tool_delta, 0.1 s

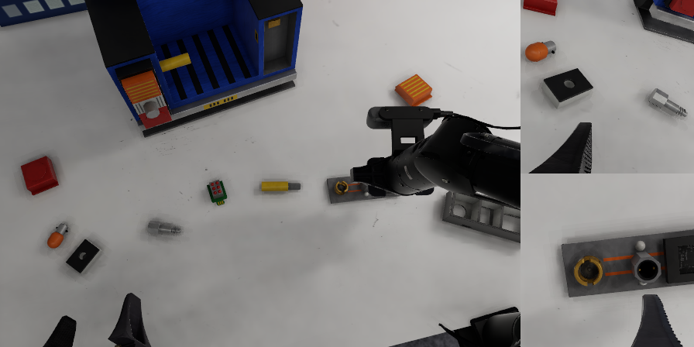R 199 605 227, -2 98 22, 100 2 2, 40. L -211 569 25, -7 41 91, 90 -36 23, 100. Camera 683, 0 93 37, 100 0 0

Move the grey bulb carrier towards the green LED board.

R506489495501504492499
